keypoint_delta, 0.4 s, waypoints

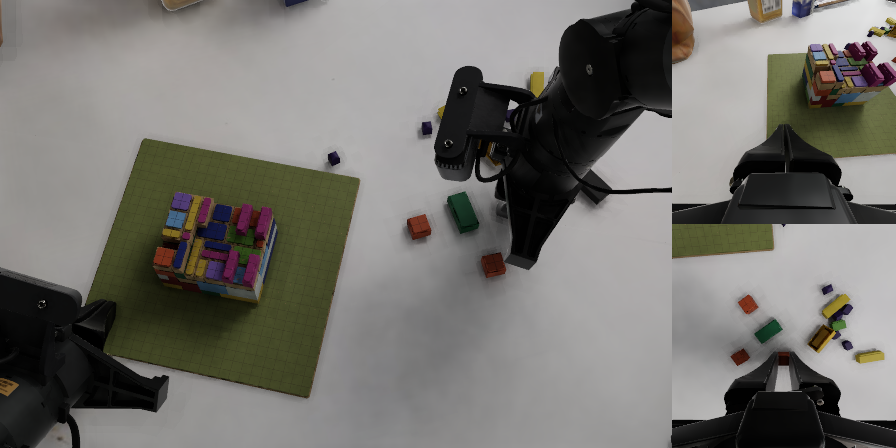R 131 672 314, -13 99 4, 30 -1 96, 14. L -201 674 217, 22 68 70, 96 0 -29, 0. Camera 688, -2 92 40, 100 2 0

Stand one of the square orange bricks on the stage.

R488479499502500512494500485 L500501499498506495498506495
